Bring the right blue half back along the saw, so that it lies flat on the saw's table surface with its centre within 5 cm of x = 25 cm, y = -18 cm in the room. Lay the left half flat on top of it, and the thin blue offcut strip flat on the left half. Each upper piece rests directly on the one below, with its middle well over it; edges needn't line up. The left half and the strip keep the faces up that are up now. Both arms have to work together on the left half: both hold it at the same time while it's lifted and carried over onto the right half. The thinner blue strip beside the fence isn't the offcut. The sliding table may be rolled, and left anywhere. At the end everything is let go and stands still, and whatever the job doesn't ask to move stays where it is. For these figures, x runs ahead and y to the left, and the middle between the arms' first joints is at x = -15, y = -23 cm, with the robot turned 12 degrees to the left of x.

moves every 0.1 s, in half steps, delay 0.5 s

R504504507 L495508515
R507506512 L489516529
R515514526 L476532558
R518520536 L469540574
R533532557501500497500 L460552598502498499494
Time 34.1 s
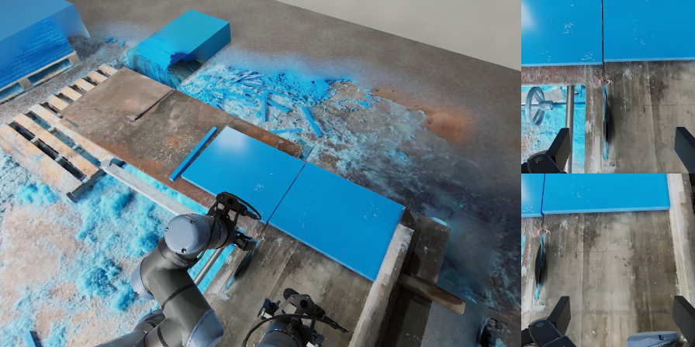C555 R520699282524587542584503446087 L482703337525588540585500447087

R539540572 L458558607503498498494
R552552593502500496500 L453564615503498498491
R558558603 L452562613
R565564615 L452562613500498500494
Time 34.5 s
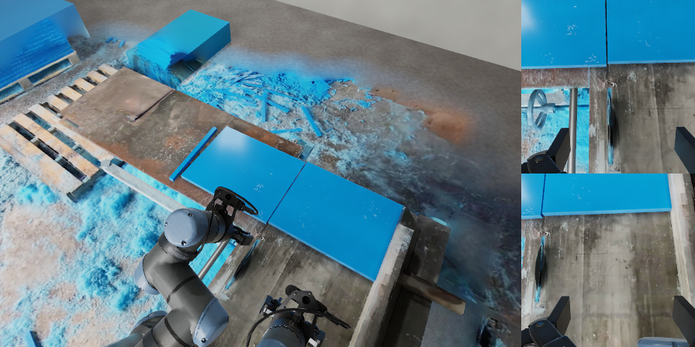C555 R522701285523587543584504446087 L479708346525588540585500447087

R569566619502500499500 L453560615
R569568622502500496500 L453560615502498499495
R569568619 L453560615
R568566620502500496500 L453562615503500498494
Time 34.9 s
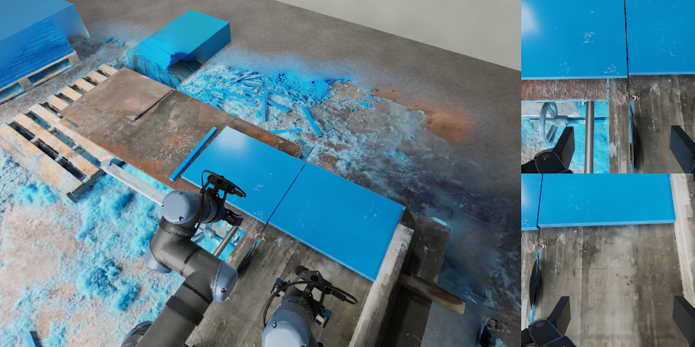C555 R529708298525586544584503446087 L472717363525587541585500448080

R569566622 L454560617
R567564623503498498500 L452560616503498498494
R569566622 L452560616
R569566622503500498500 L452562616502498499495
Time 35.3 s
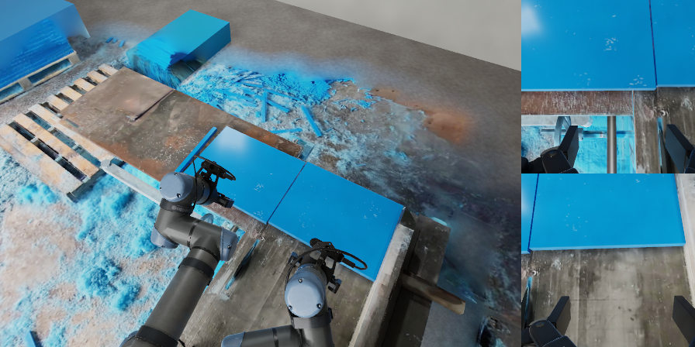C555 R542720320526585545584503446087 L464728383525587542586500448074

R570566624502500496500 L453562615
R569566622 L453562615502498499494
R569566622502500496500 L453562615
R569566622 L453560615503498498494
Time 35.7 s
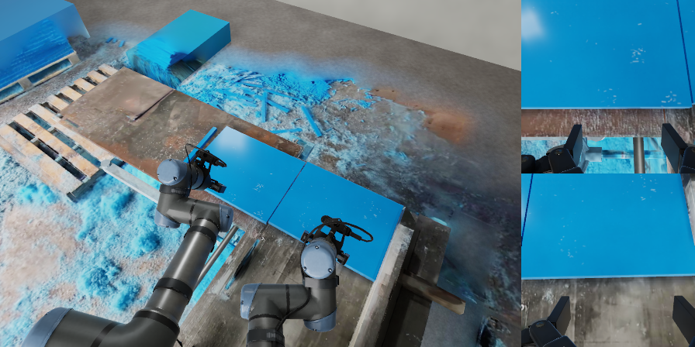C555 R555733344527584547585502447087 L454741407526586544586500449066

R569566622503500498500 L452560616
R569566622503498498500 L452562616502498499495
R569566622 L452562616
R569566622503500498500 L452564613502498499494
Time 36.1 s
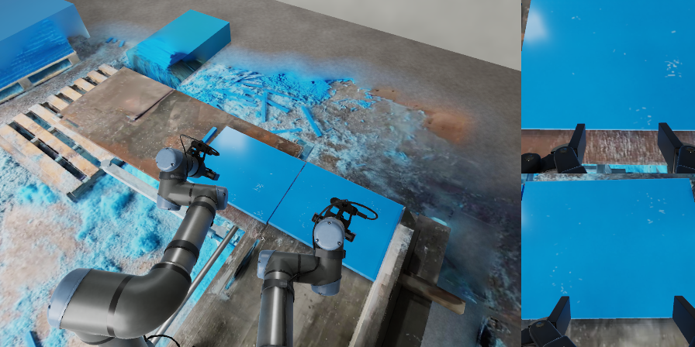C555 R568745367529583548585501447087 L446752428526586545587500450060

R569566622 L452562613
R569568622502500496500 L452564613503500498494
R569568622 L453562615
R570570621502500496500 L451564614502498499495
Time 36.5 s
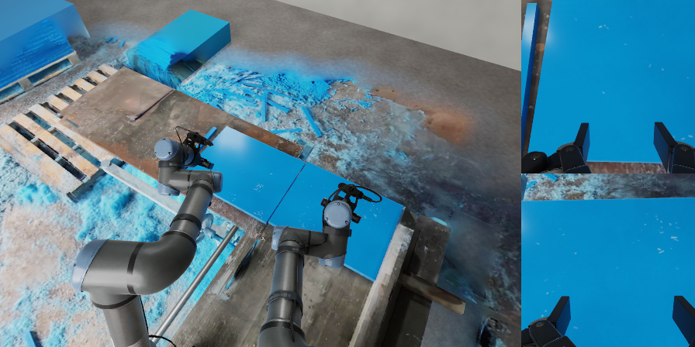C555 R580757389530582550585501447087 L438763449526585546587500451055

R570568621 L453564615
R569570622503500498500 L453564610502498499495
R568568620 L454562608
R560562604503498498500 L461550588501500497495
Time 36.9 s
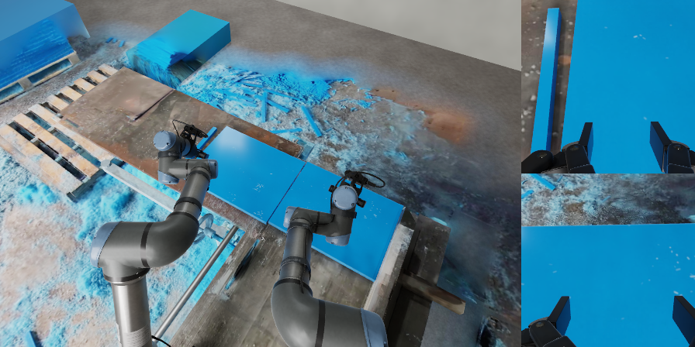C555 R591767408531580551585501447087 L431773467526584547587500451050

R551552588 L470540571
R534538559 L481528543
R524526541 L485520530
R510514517 L491510512
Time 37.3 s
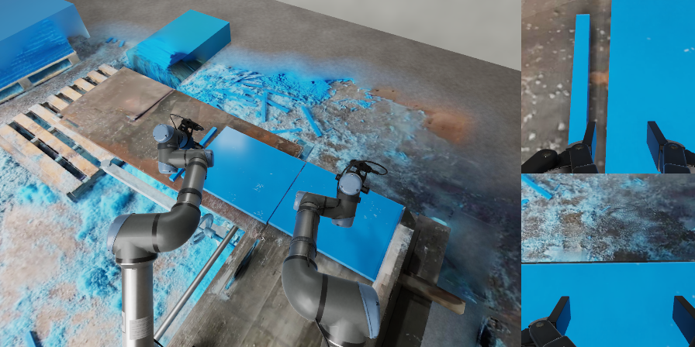C555 R605781433532579552585501447087 L421785490526583548588500452043

R504508507 L494504506
R499504498
hold
hold
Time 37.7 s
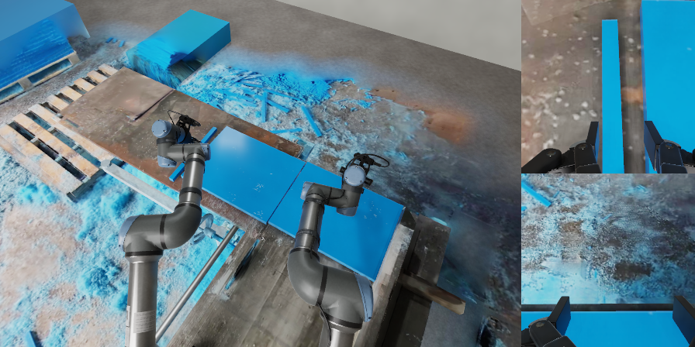C555 R613788446532578553585501448087 L417791500527583548587500452041

hold
hold
hold
hold
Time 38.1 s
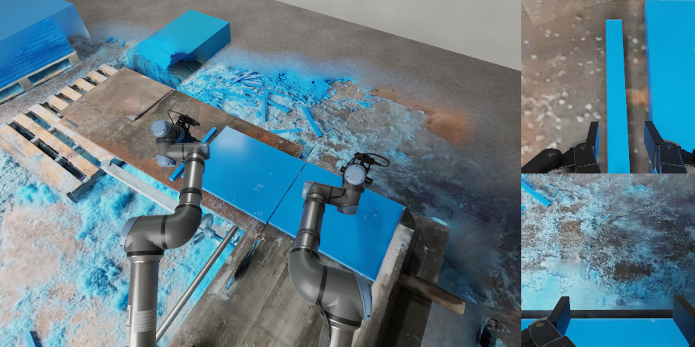C555 R613789447532578553585500448087 L417791501527583548587500452041

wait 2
R503514505 L500512500
R504530511 L500522500
R509554520 L497538499500498500500
R513570522 L496546498
R512568521 L496546498
R509558516 L496538498
R506542510 L497526499
R504532507 L497518499
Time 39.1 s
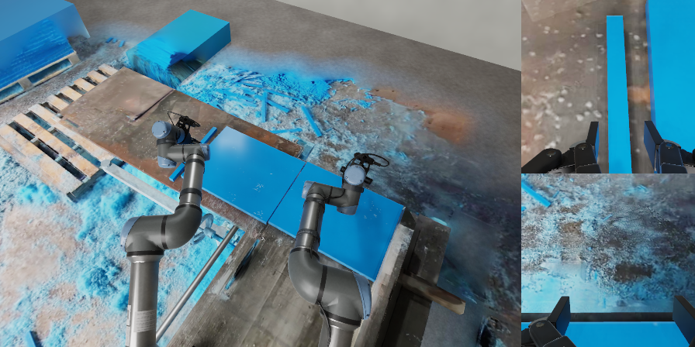C555 R614792449532578554585501448087 L417794501527583548588500452041

R502520499 L499510498500500500489
R498514492 L500502500500500500489
R496508489 L500500500500500500471
R495498491 L500496500503500501482
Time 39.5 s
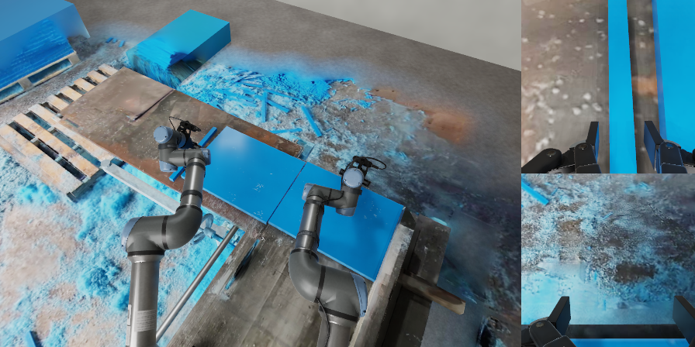C555 R616802452532578554585501448087 L416801500527583549588500452041

R497498495 L500500500500500500481
L501502497500500500487
L500500500498500501487
L502502499500500500487
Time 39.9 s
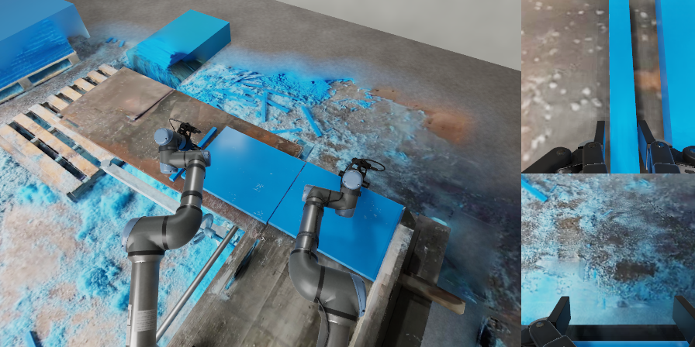C555 R615805451532578553585500448087 L416802500527583549588500452029

L500500500
hold
hold
hold
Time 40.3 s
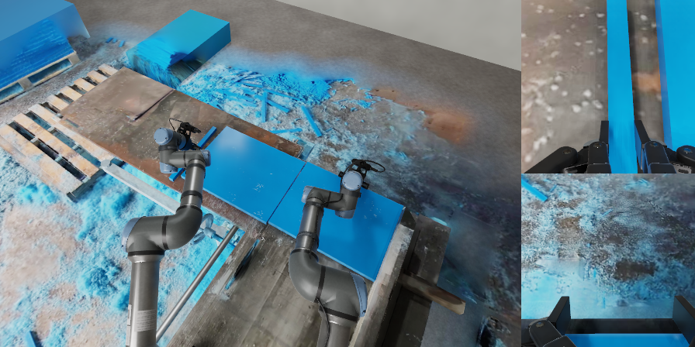C555 R615805451532578553585500448087 L416802500527583549588500452023

hold
hold
hold
hold
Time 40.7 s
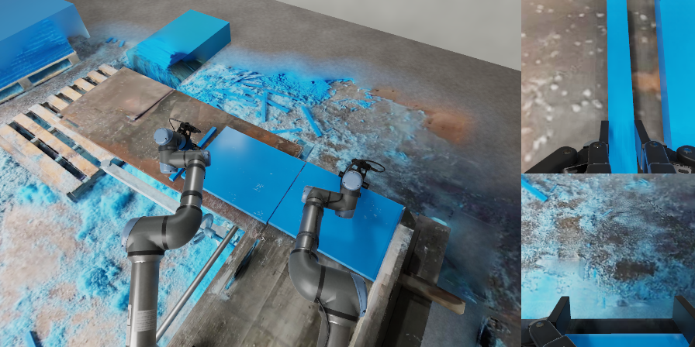C555 R615805451532578553585501448087 L416802500527583549588500452023

hold
R495500496 L500486500
R492500491497500502500 L500472500
R486502480491500505500 L503442498
R484504472486500508500 L508416498
R476506459483500510500 L544424484
R470508453479500512500 L577448469
R463510440474500515500 L605474458500502500490
R458510436471500517500 L605482458503504501490
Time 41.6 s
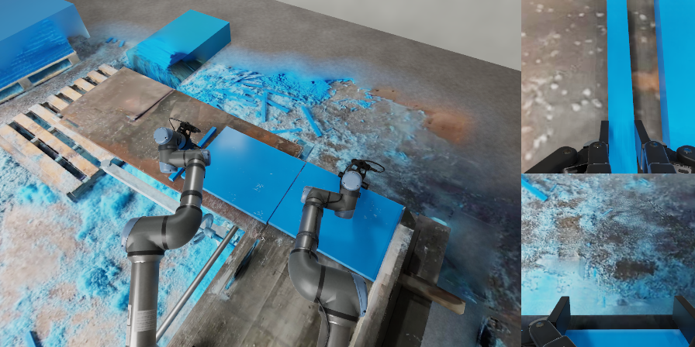C555 R614804450532579553585500447087 L416801500527583548588499452023

R450512422466500522500 L607492457
R446510416463500524500 L607490457
R440510401458500527500 L608490456500502500490
R438508393453500527500 L608490456
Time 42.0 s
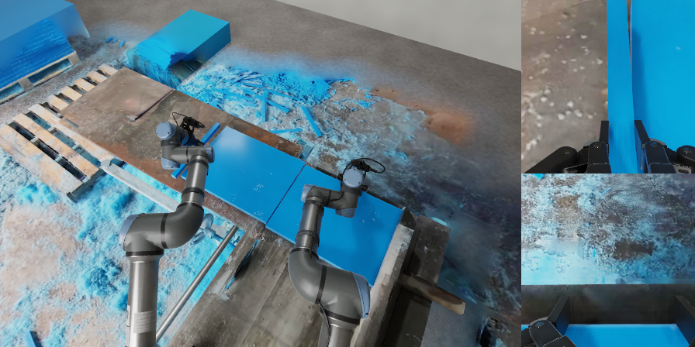C555 R609804442526587542585500447087 L427790495527583548588499452023

R434508390463500524500 L608492456500504500490
R436506394475500517500 L607492457
R435504397489500509500 L608492456
R437502400 L608490456502502499490
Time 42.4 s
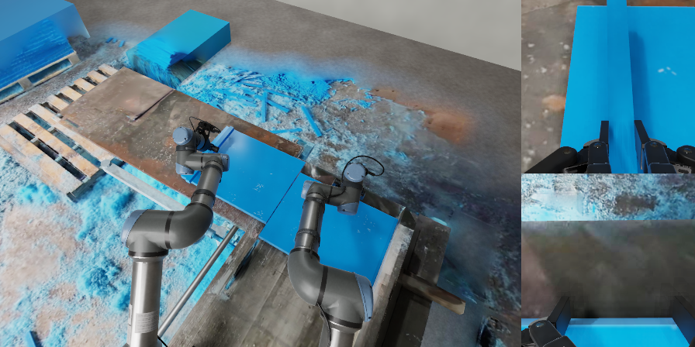C555 R600805427513597521585500447087 L446790487527583548587500451023

R437500400 L595498461
R438500402 L580506467
R438500402 L552520479
R438502402 L536526486502502499490
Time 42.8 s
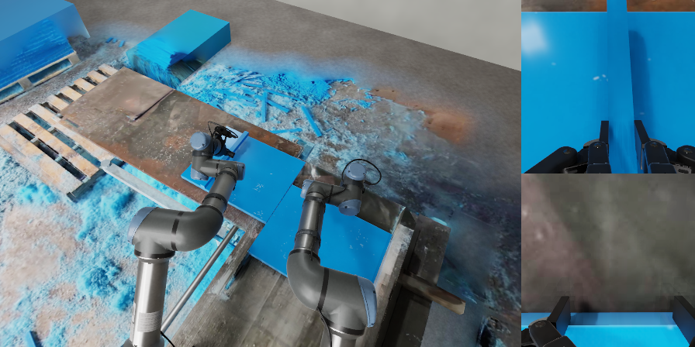C555 R588806407502600503585500447087 L465790479528584547586500449023

R437502400 L515524494
R437502400 L510526494
R442502409 L505516497
R450502418 L503512498
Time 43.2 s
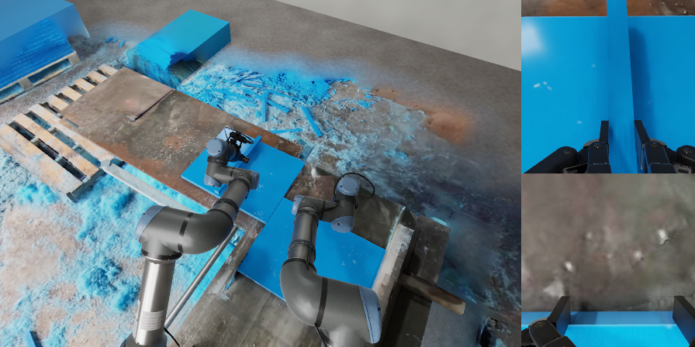C555 R577806390501600503585500447087 L480792473528583547586500449023

R461502437 L502504499500500500514
R467502447 L502502499500500500513
R477502465 L502500499500500500525
R481502472 L502500499500500500516
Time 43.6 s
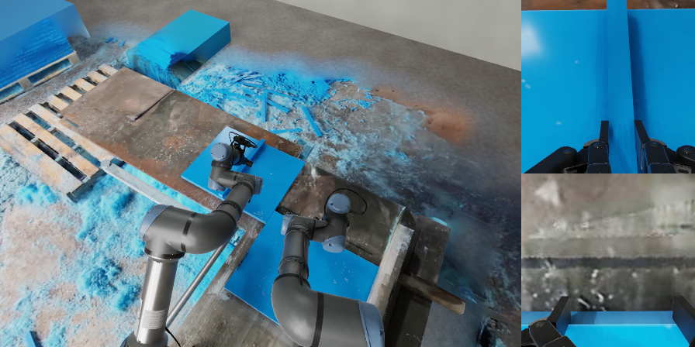C555 R566806372501600503585500447087 L482796472529583548585500448023

R492502486 L502498499500500500511
R495502491 L501498502
L500498500
hold
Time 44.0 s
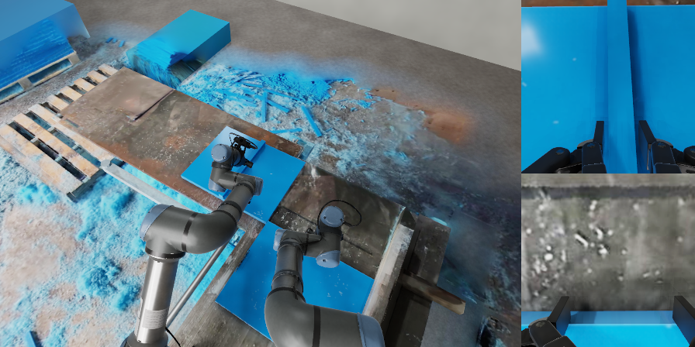C555 R561806363501600503585500447087 L482797472529583548586500448034

hold
hold
hold
R502486503 L501486502
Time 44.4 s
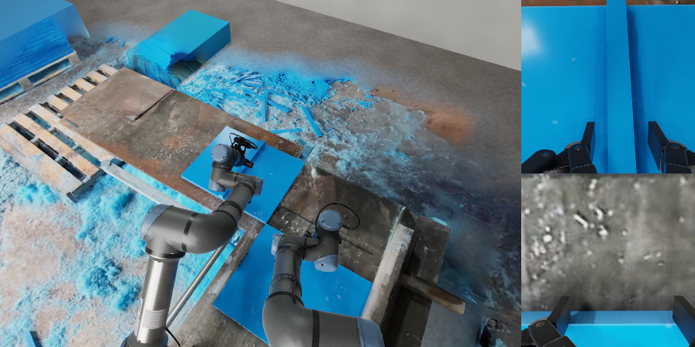C555 R559805360501600503585500447087 L482797472529583548586500448048

R504468507 L501472502
R501440522 L497450502500500500511
R500424535500496500500 L491436505500500500511
R474438571500476504500 L463446519498498497516
R451464595499456510500 L435464535496496493506
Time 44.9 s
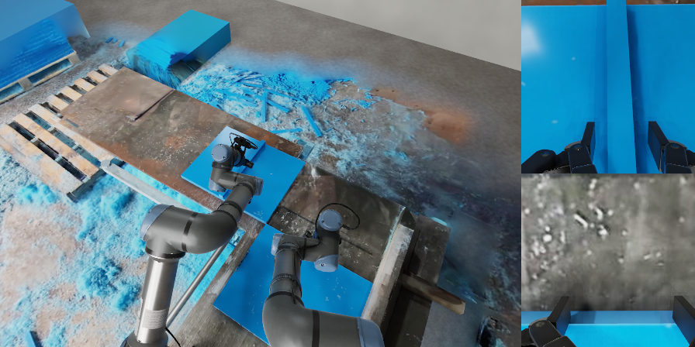C555 R559805360501600503585500447087 L482797472529583548586500448048

R431492616498444513500 L415492545494496490510
R430504615498446513500 L412510544494496490505
R428508616498448513500 L412520544494494490509
R428508616498448513500 L411518545494494490505
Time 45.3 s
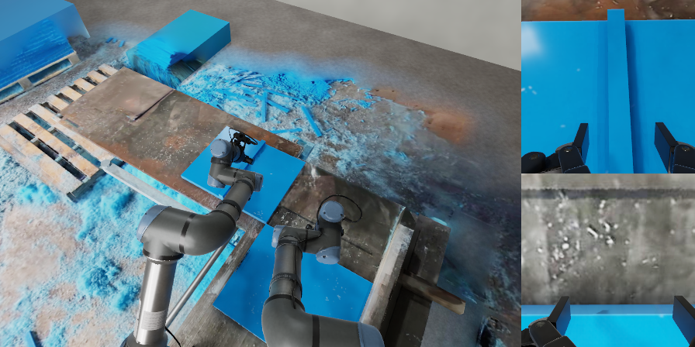C555 R558793366501600503587501450087 L481787473529583547586499448059

R427506617497446511500 L413520546494494490509
R427508617497446511500 L411518545494494490505
R429508613497448511500 L412520544494494490509
R433510608498450513500 L411518545494494490505
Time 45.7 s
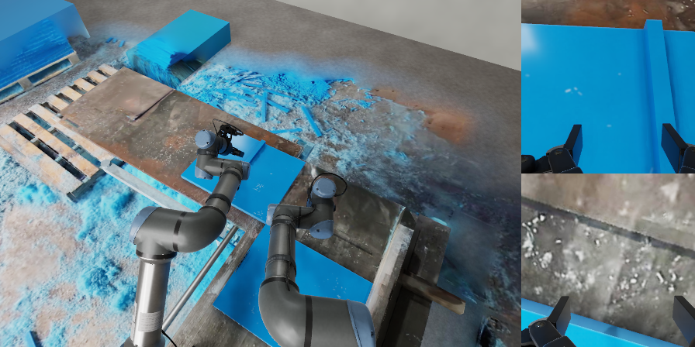C555 R548791385493600502597507479087 L467786480533583546587493451069

R445508588499460510500 L421518539495496491507
R455508570498468508500 L432516535496496493500
R472508544499480505500 L453514523497498495500
R481508532499484503500 L465510516
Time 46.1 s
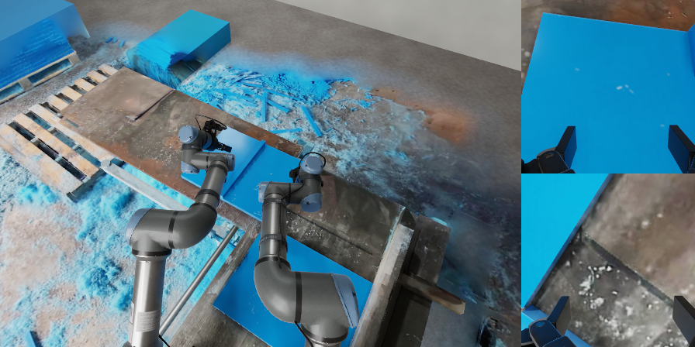C555 R533792409486599496598515516087 L450788489537582544588485455079

R491510512498494501500 L482508506
R496508505 L492506502
R499508498 L497506499
R500506500 L497506499
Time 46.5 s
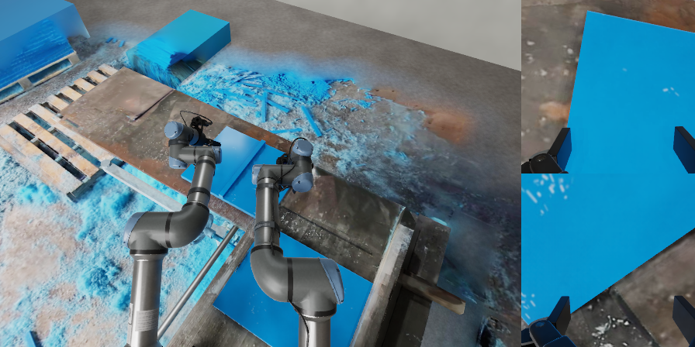C555 R525792422482598493592519535087 L439790495540581543588480457086

R500506500 L497506499
R499506498 L499504498
R501504497 L500502500
hold
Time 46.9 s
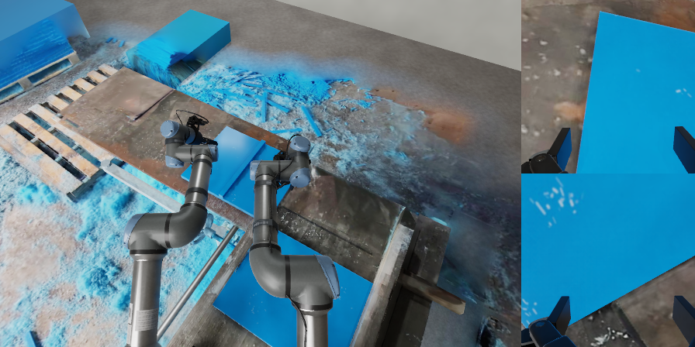C555 R523792425482598492590520539087 L436791497540581543588479457086

hold
hold
hold
hold
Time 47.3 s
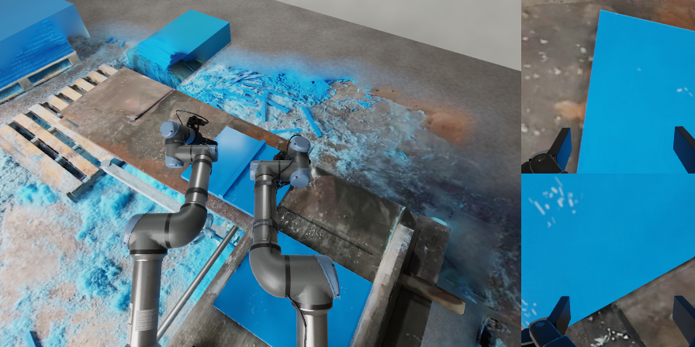C555 R523793425481598491590521539087 L435791497540581543588479458086

R499508503 L502512499
R497520502 L502524496
R495538503 L502540496
R495554499 L505546497
R494550501 L504544500
R495544499 L504536500
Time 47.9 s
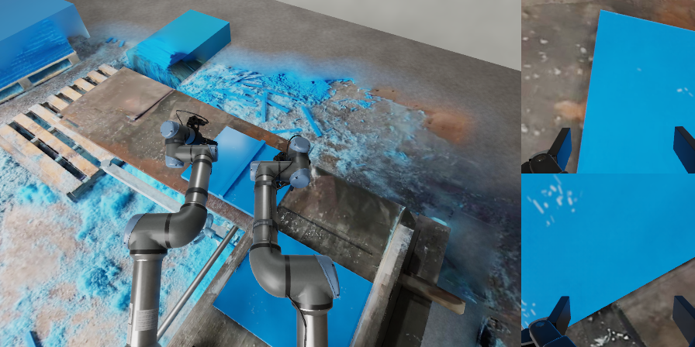C555 R523793425481598491590521539087 L435792497540581543588479458086

R496532500 L504526500
R495528499 L504520500
R496520500 L506512499
R494514501 L505508497
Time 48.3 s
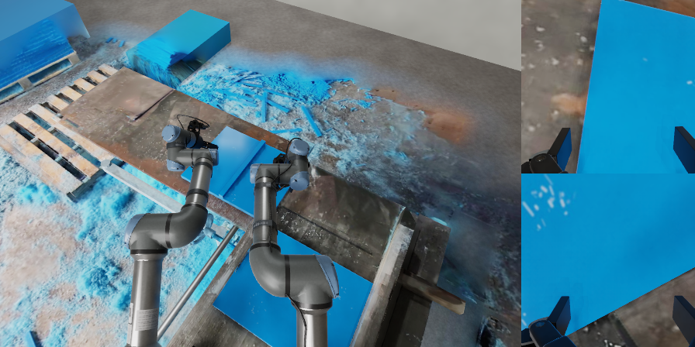C555 R523800425481598492590520539087 L436799496540581543588479458086

R492510502 L510502497
R490506503 L511496498
R488506503501498502500 L512490500
R488506500 L511492498501500497500
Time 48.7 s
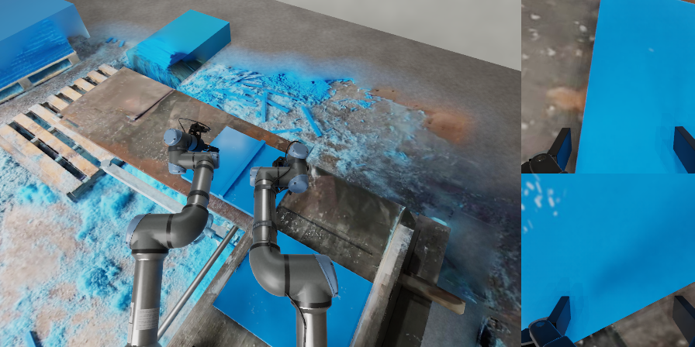C555 R522803425481598492590520539087 L436803496540581543588479458086

R488504500 L511492498
R488500503 L513492499
R488500503 L513494499
R488500503 L513494499
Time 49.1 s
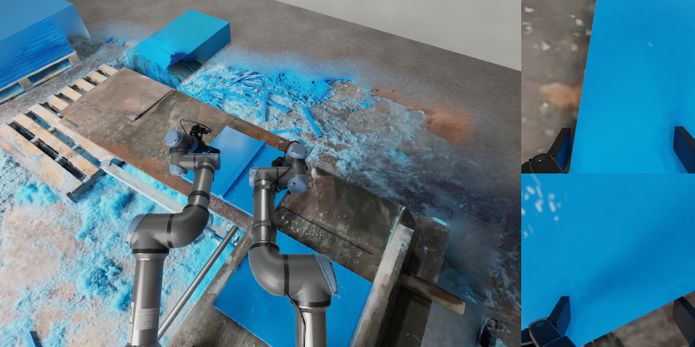C555 R521804426481598492590520539087 L437804495540581542588478458086

R488500503 L513494499
R488500503 L513494499
R488500503 L513494499
R488500503 L513494499
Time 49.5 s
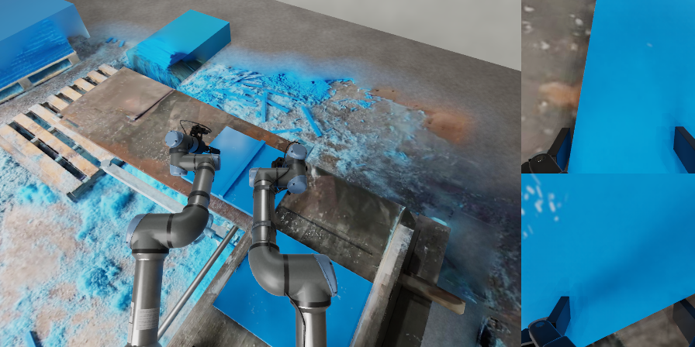C555 R521804426481598492590521539087 L437804495541581543588478458086

R488500503 L513494499
R488500503 L513494499
R487498505 L514492501
R485496506 L515490503
R485492506 L515484503
R485488506504498502500 L517480502502504499500
R485482506 L517474502
R485476506 L517466502
R485458506 L517452502
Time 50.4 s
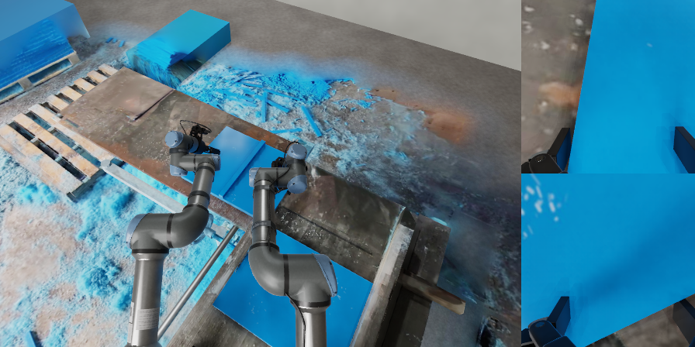C555 R521804426481598492590521539087 L437804495540581543588478458086

R485450506 L517444502
R485442506 L517438502
R485440506 L517436502
R485444506 L517440502
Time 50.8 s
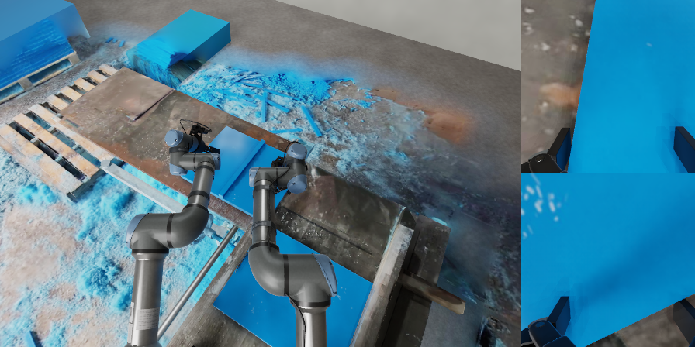C555 R521803426481598492590521539087 L437803495540581542588478458086

R485450506 L517444502
R485468506 L517460502
R487480505 L517474502
R485490506 L517484502
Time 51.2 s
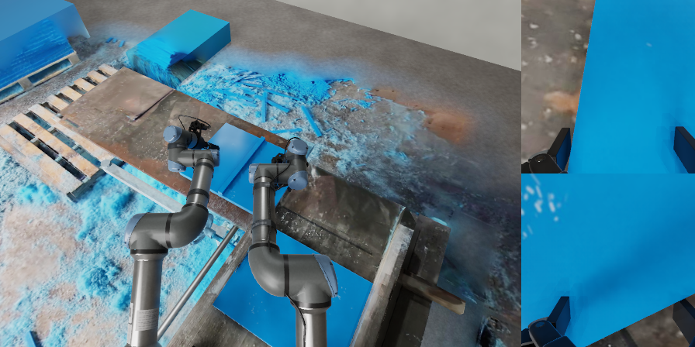C555 R521796426481598492590521539087 L437796495540581542588478458086

R485490506 L517484502
R487490505 L517486502
R487490505 L517486502
R487492505 L517486502
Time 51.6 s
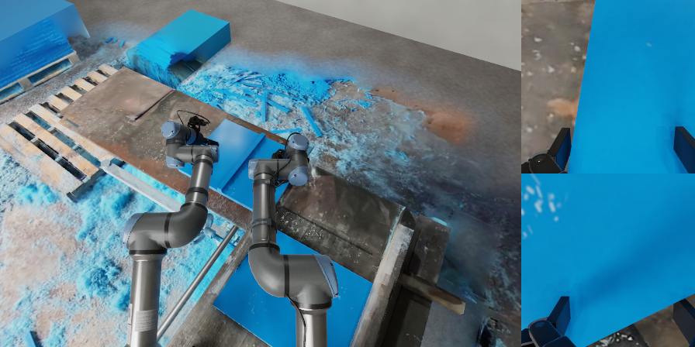C555 R521790426481598492590521539087 L437790495540581543588478458086

R487492505 L517488502
R487492505 L517488502
R487492505 L517488502
R487492505 L518488499
R487492505 L518488499
R490490494501502502500 L528490496501504497500
R493490483501504502500 L538486494501508497500
R497490474501506502500 L548484491501510497500
R499490475504506502500 L551482489502510499500
R499492475504506502500 L550484487502510499500
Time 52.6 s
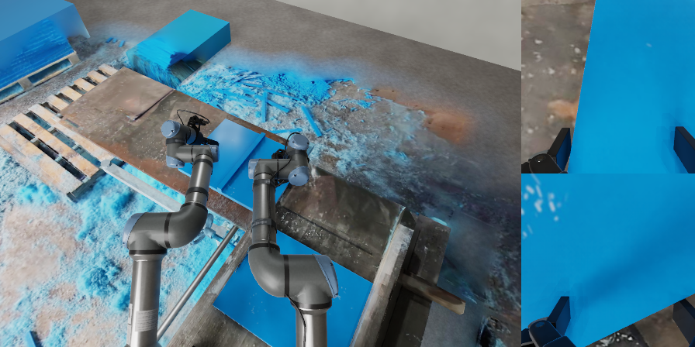C555 R521790426481598492590521539087 L437790495540581543588478458086

R498492476504506502500 L550486487502510499500
R498490476503506501500 L550486490501510497500
R497490479503506501500 L547486489502510496500
R495490480503506501500 L547484489502510496500
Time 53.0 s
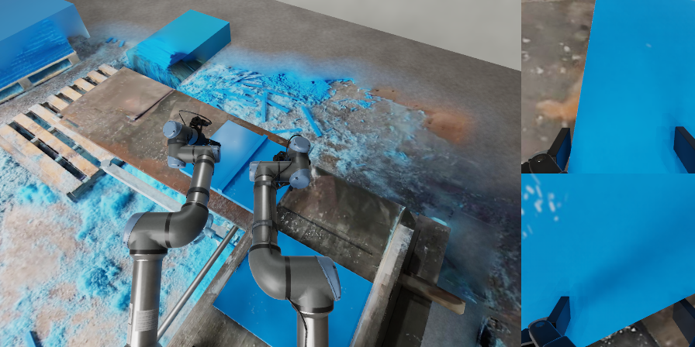C555 R523790421481598492591521536087 L441790494542581541586478455086

R495492480504506502500 L546484487502510499500
R496490477504506502500 L549484488502510499500
R497490474504506502500 L550484487501510497500
R495490475504506502500 L548486486501510497500
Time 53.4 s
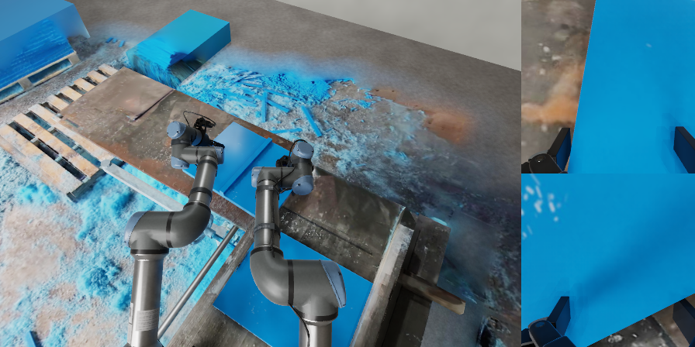C555 R524790416480598493593521532087 L446790492544581539584478451086

R497490474503506501500 L550484487501510497500
R496490477503506501500 L548486486502510499500
R497490479503506501500 L546486487502510499500
R495492480504506502500 L545486486501510497500
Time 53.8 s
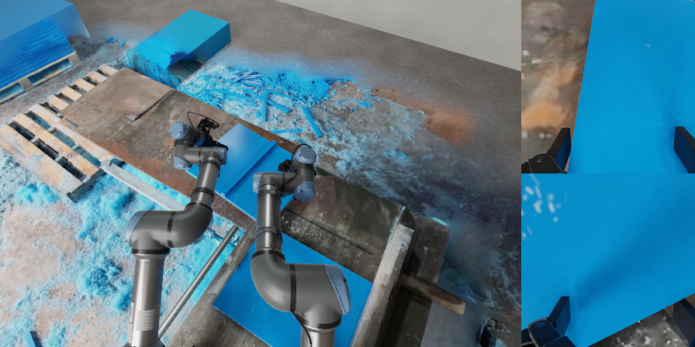C555 R526790411480598494594521528087 L451790490545581537582478448086

R494492478504506502500 L547486485501510497500
R495492475504506502500 L548486484501510497500
R494490474503506501500 L548484484502512499500
R493490476503506501500 L548484484501512497500
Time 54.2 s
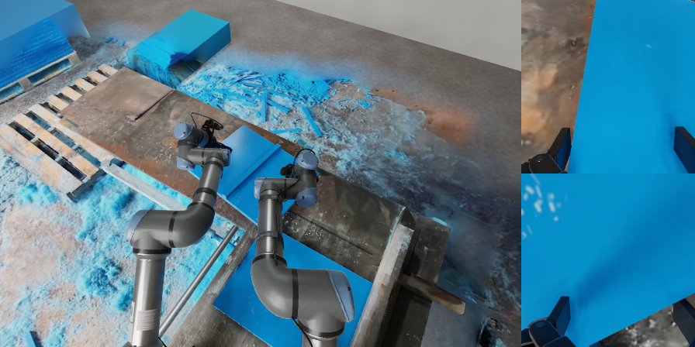C555 R527790405480598495595520523087 L456790487547581535580478444086

R493490476504508502500 L547486485501510497500
R496492477504508502500 L548486484501510497500
R494492478504506502500 L547486485501510497500
R494492478503506501500 L544486484501510497500
